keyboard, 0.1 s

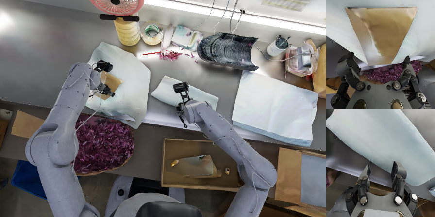R 166 1014 216, -10 94 33, 96 1 28, 61. L -254 1007 289, 3 100 7, 89 0 -45, 120. Camera 1071, 6 98 19, 100 -6 0

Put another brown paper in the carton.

R> f1 x1 L> f2
